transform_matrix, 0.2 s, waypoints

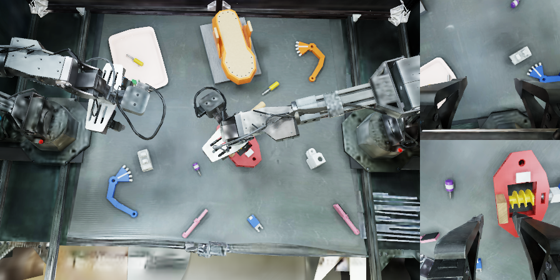R -59 -26 110, 11 11 -99, 62 -79 -2, 35. L -3 223 194, 2 -28 -96, -97 22 -9, 65. Camera -284 22 937, 28 0 -96, 2 -100 1
right matrix: 0.779 0.617 0.109 -0.059 0.608 -0.786 0.108 -0.026 0.152 -0.017 -0.988 0.110; gripper: 0.035
left matrix: -0.231 -0.973 0.023 -0.003 -0.936 0.215 -0.278 0.223 0.265 -0.086 -0.960 0.194; gripper: 0.065

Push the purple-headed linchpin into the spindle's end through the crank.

right matrix: 0.815 0.567 0.123 -0.075 0.554 -0.823 0.125 0.004 0.172 -0.034 -0.985 0.116; gripper: 0.036
left matrix: -0.156 -0.988 0.011 -0.002 -0.945 0.146 -0.293 0.228 0.288 -0.056 -0.956 0.196
